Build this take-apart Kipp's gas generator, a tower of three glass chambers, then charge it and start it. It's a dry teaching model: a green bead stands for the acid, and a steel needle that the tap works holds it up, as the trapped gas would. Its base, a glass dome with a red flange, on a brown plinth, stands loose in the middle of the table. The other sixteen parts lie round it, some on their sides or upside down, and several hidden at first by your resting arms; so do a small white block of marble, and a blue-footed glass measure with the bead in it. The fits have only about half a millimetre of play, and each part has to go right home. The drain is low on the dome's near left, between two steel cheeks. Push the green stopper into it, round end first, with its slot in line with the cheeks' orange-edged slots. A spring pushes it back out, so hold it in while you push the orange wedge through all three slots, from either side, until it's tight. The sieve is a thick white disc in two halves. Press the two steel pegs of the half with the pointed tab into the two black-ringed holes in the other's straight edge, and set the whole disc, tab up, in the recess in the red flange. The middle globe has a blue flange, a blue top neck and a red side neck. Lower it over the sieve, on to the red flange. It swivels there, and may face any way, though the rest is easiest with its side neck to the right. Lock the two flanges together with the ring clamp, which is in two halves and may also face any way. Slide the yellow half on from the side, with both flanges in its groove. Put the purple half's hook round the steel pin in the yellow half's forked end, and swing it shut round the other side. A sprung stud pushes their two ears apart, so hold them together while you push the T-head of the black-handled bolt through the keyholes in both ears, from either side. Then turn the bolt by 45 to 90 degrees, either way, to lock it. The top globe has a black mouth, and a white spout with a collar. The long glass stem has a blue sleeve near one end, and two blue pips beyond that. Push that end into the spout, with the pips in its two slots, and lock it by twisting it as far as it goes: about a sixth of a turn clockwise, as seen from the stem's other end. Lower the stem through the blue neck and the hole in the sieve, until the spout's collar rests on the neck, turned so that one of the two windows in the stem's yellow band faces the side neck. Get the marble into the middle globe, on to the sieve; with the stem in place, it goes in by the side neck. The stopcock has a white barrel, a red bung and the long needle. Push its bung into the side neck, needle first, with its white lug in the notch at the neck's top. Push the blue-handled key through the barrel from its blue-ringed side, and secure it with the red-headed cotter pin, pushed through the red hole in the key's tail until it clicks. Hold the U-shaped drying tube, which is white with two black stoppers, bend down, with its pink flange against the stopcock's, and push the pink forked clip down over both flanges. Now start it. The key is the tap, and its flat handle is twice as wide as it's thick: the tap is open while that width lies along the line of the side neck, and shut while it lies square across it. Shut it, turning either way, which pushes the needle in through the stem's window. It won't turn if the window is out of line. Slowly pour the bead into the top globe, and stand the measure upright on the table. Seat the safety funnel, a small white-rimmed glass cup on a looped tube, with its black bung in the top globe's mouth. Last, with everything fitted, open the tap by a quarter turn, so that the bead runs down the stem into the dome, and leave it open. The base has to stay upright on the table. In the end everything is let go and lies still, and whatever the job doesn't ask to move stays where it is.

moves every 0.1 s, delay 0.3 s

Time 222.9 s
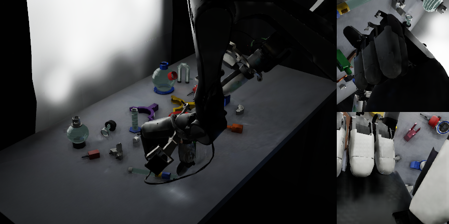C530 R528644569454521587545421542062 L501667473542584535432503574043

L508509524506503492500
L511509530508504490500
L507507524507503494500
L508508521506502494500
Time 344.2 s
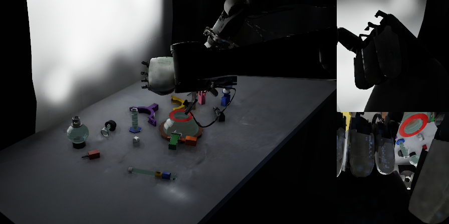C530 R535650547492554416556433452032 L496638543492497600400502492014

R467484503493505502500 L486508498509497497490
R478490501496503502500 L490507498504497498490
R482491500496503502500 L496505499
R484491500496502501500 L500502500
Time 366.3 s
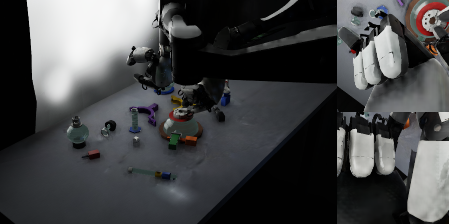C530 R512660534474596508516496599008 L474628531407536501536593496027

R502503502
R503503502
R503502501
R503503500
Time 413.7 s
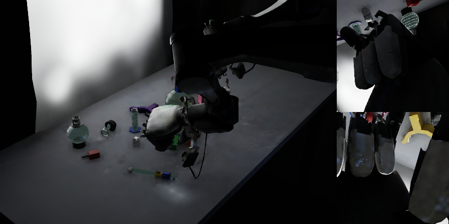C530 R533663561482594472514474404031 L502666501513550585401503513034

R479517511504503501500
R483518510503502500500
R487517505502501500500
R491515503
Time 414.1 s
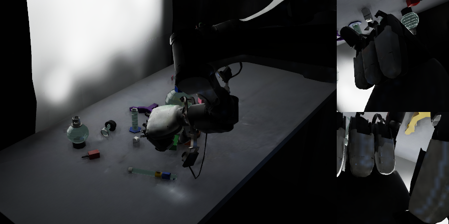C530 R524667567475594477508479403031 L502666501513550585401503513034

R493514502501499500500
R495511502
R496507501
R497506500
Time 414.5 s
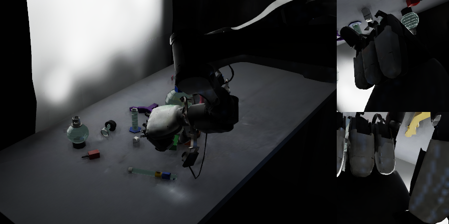C530 R520673570475595479507480402031 L502666501513550585401503513034

R497507499501500500500
R497508499
R497508498
R497507498
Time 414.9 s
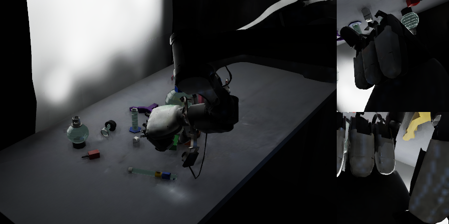C530 R519675570475595480507481402031 L502666501513550585401503513034

R498504499500499500467
R499502499500499500467
R500501499500500500482
R500501499500500500488
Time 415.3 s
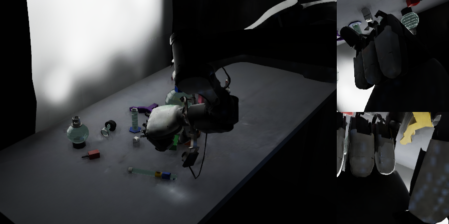C530 R518678570476595480508482402022 L502666501513550585401503513034

R500501499500500500488
R500501499500500500488
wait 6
R501488500497501501490 L501490506
R501475500494502502490 L503481512
R502467498489504503490 L507463524502501499500
R501460502487505505490 L510452530502502498500
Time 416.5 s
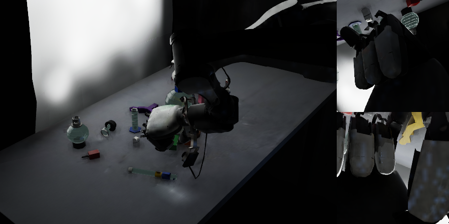C530 R519678569476595480508481402016 L502666501512552585401503513034

R503459502485505506490 L514444535503504498496
R506459502484506506490 L516443536502505498500
R507459501483506506490 L519444536501506498493
R507459500483506506490 L520443536500507498495
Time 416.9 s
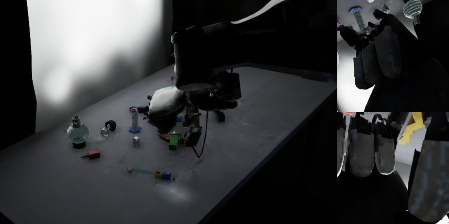C530 R520667566471589464505463407016 L505652510516554583401505515034

R506459499483506507490 L522444537500509499492
R506460499483505507490 L522445539500510500493
R507460498483505507490 L522451542501510503492
R507459498483505507490 L522455545503510504495
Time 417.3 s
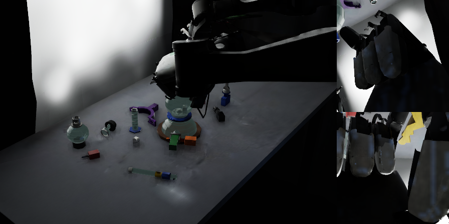C530 R522653563463575446502442418016 L512633520525558577403509524030

R505467499487503505490 L520471538503507504500
R503477502491503504490 L514484529504504503500
R502484502494502503490 L510494519502503502500
R502487501495501503490 L507497513501502501500
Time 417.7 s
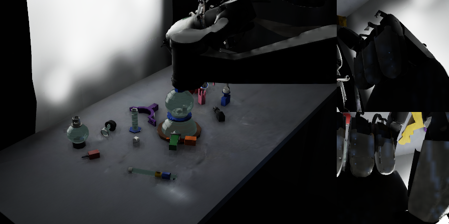C530 R525640561455559433503426433016 L519617535531559575407504536023

R501488501497501502490 L505497511502501501500
R501490500497501502490 L504497510
R501491500497501502490 L504498508501501501500
R501491500497500502490 L503498508
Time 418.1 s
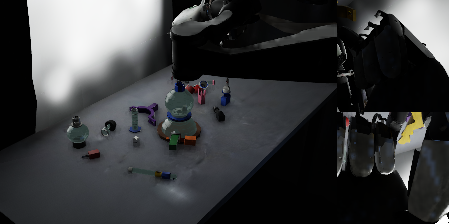C530 R525636560452553430504422438016 L522615540532557575408501538023

R501491501 L504498508501501502500
R500491501498501502490 L503499507
R500493501 L503500504
R500495501 L501501502
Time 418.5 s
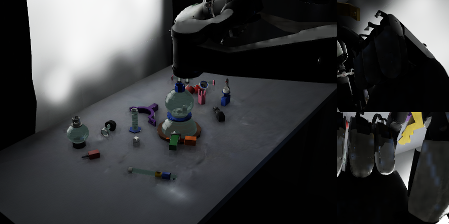C530 R526634560451550428505420441016 L523614543532557576408499539023

R500496501
R500496500
R499496500
R499496500
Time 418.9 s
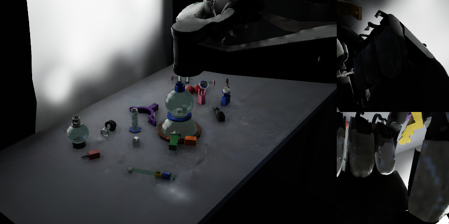C530 R526633560451549428505419441016 L524614544532557576408498539023

R500497501
hold
hold
hold
hold
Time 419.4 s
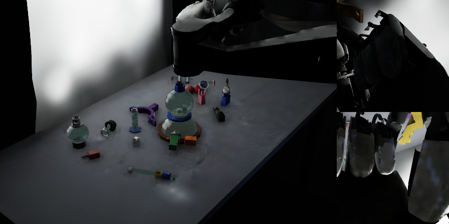C530 R526632560450548428506419442016 L524614544532557576408498539023

hold
L496494497503502500500
L491488494507503500500
L481499486511500501500
L473512480512497502500
L478521478506497501500
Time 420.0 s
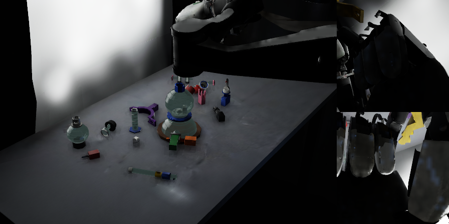C530 R526632560450548428506419442016 L523612544534554577409498542023

L480527477507497500500
L480528480512496500500
L487526482506498500500
L488527484505497499500
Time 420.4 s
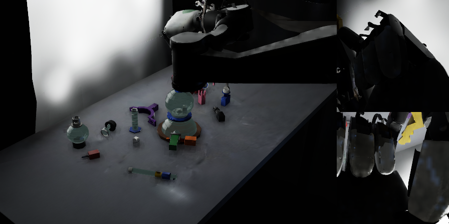C530 R526632560450548428506419442016 L514615540529538588408488536023

L489519492513497498500
L494520495514498495500
L496520497512498493500
L496512503513498493500
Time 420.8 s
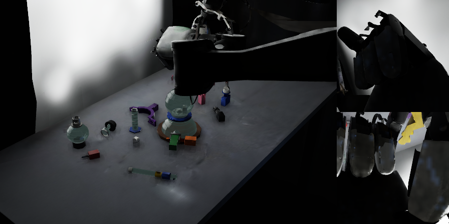C530 R526632560450548428506419442016 L510621536527520594406483531023

L497506507514498493500
L499503510513498493500
L499501512513498493500
L500497516512498494500
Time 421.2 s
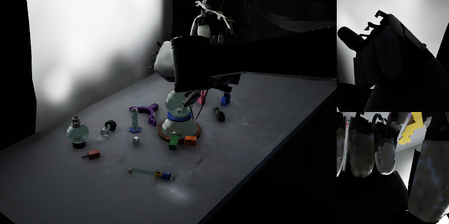C530 R526632560450548428506419442016 L509625537526496597404489525023

L501495518509498495500
L502496513505499497500
L502495513503500499500
L502495513
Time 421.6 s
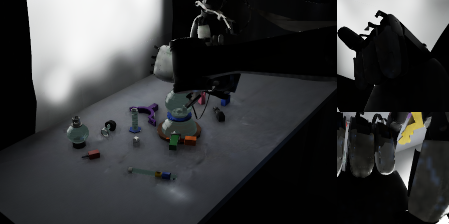C530 R526632560450548428506419442016 L509624542522479595402494521023

L502495513502500499500
L502497510
L502497508
L501497508
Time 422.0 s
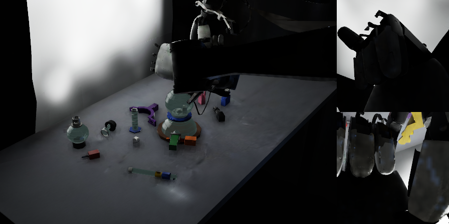C530 R526632560450548428506419442016 L509623547521475595402495520023

L502497508
L502497508
L502497507
L501497505500500500478
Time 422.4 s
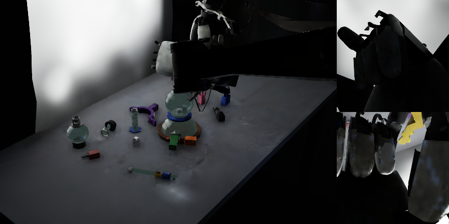C530 R526632560450548428506419442016 L510622550521475594402495520023

L501498502500500500478
L500499501500500500489
hold
hold
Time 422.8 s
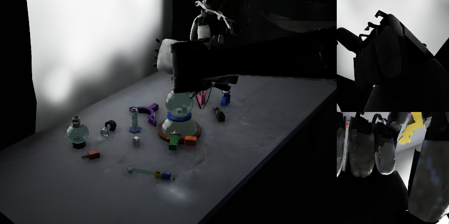C530 R526632560450548428506419442016 L510622551521475595402496520005

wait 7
R500500500500499500522
R500500500500499500522
R500501500500500500518
R500500499500500500511
R500501500500500499508
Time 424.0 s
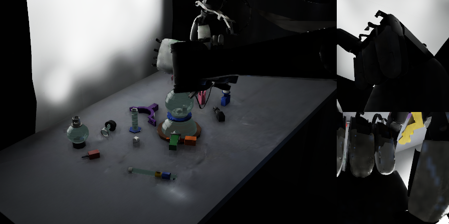C530 R526632560450548428506419442022 L510622551521475595402496520005

R500501500500500500506
R500500500500500500505
R500500500500500500505
hold
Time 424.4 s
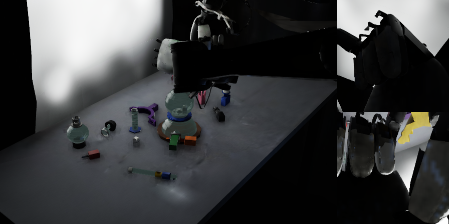C530 R526632560450548428506419442028 L510622551521475595402496520005

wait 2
R505495508
R509492514
R508491514
R508492514
R507493512
R506494510
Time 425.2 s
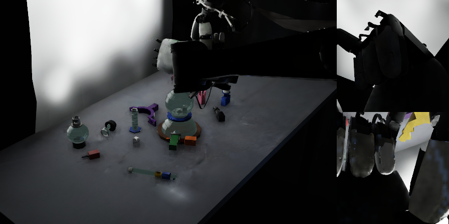C530 R528630563451548427507419442029 L510622551521475595402496520005

R505495509
R504495508
R504495507
R504495507
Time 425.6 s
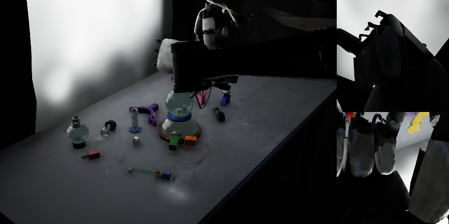C530 R530628566451548427506419442029 L510622551521475595402496520005

R504496507
R503497505
R501499503
hold
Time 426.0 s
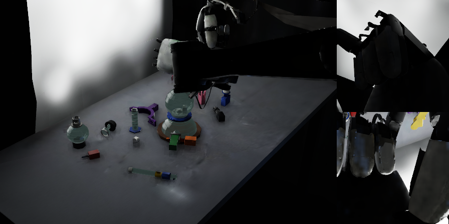C530 R531627568451548427506419442029 L510622551521475595402496520005

hold
hold
hold
R501505501504500497500 L492498497499498498498
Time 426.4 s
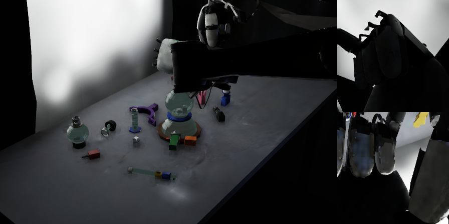C530 R532626569450548428506419442029 L510622551521475595402496520005

R502511501507500495500 L484495494498495495498
R505518505512499493500 L474491489498491491498
R508522506514498491500 L466488485498489488498
R506515503510498494500 L478489490499493493498
R506514505510498494500 L479489489500494493498
R507517509514497492500 L478493486498492487498
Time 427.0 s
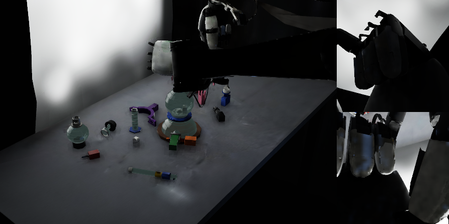C530 R534632573454562436499428431029 L502622548507478597401510510005

R510520513517497491500 L477494482498491484498
R510520512517496492500 L475490480500491486498
R510517512517496492500 L479493480500492485498
R510516513517496492500 L482495480500492484498
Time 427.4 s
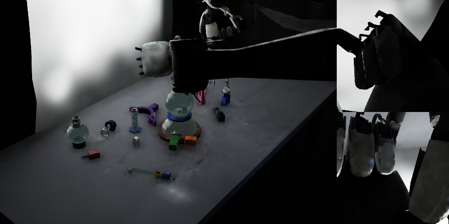C530 R537638578461576448494442419029 L494620543493481598404527499005

R509513513517495493500 L485496480501493484498
R509512513517494493500 L486496480502493484498
R509510513517494493500 L488498480502493484498
R509509513517493494500 L490499480502493484498
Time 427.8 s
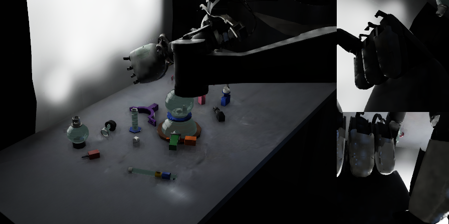C530 R540643584472590467494464407029 L488620536479486597413548488005

R508507513517493494500 L492500481503494483498
R507506513517492494500 L493501481503494483498
R507504513517492495500 L493501482503493484498
R507502511517492495500 L494502482503493484498
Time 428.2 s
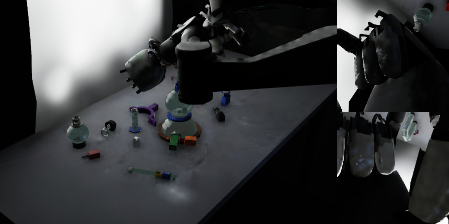C530 R544646591481597488500487401029 L486621529468491594430569483005

R507501510516491495500 L496503483503494483498
R506501509516491495500 L496503483503494483498
R504500506516490496500 L495504483503493484498
R504499505516490496500 L495505483503493484498
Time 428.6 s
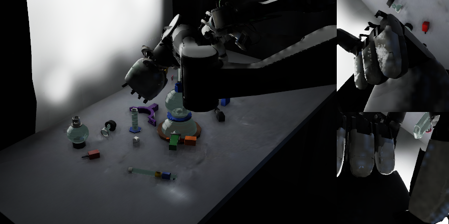C530 R545646596488599510510511401029 L486623522459497591451585480005

R503498503515489495500 L496506483503493484498
R503497502515489495500 L495506483503492484498
R502497499514489496500 L494506484502492485498
R502498497511490497500 L494506486501494487498
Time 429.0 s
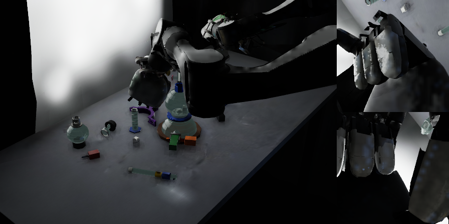C530 R546644599490595530525531408029 L486624517451504587475595481005

R502499497509492497500 L495505489501495490498
R502499497507493497500 L496504491500495492498
R501499496506494498500 L497504492500496492498
R500499496506494498500 L498505492500496492498
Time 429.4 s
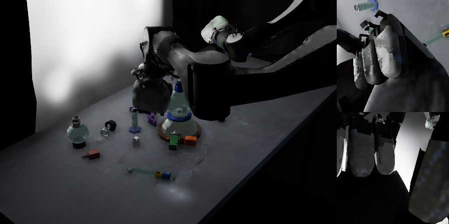C530 R546643598488589544538545419029 L485627512446513583495598482005

R500499496507493498500 L497505492500496493498
R501500496505495499500 L498504494500497495498
R502501498 L498502496
L499501498
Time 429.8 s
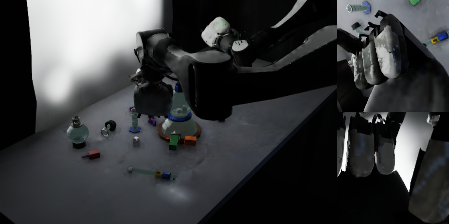C530 R545642597486585551545551427029 L485628510443519580507598482005

hold
hold
hold
R499499494505494498500 L499503496501497493498
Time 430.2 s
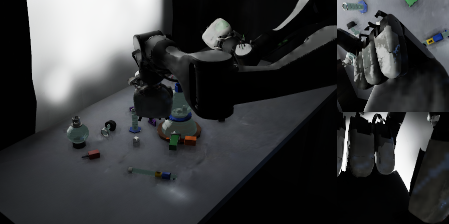C530 R546642597486584552547552429029 L485629509442520579509598482005

R498496489510489497500 L499507491501493486498
R498498483512486497500 L496511488499492484498
R498500480511485497500 L495513488498492484498
R497503475510484496500 L494514489497491484498
R497504471510484497500 L495515490497491485498
R496508466509483497500 L496515492497492484498
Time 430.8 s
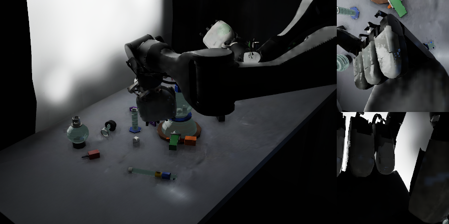C530 R544640592478576562559560447029 L485631505440532574533593486005

R496511463507483497500 L497516492497492484498
R498510474503489497500 L497512495497495491498
R497512475502491498500 L499511497497497493498
R495514470502489498500 L501511499498496489498
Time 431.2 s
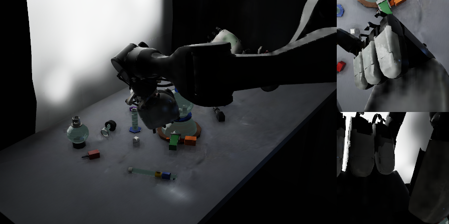C530 R543640581467567566570565470029 L484636503441548565556583490005

R494515468502489498500 L501512499498495489498
R493519466500490498500 L500513499497496490498
R492521466498490498500 L501513499497496489498
R491522466498491498500 L502513501498495489499
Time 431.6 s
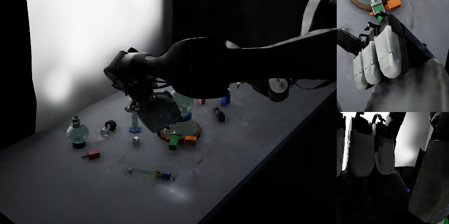C530 R541644571460566564575564481029 L483639502444556561566575492005

R491522467497493498500 L503514502498496489499
R490523466496494499500 L504514502497496489499
R489524465495494499500 L504515503497496489499
R492517476497496499500 L503510502499498493499
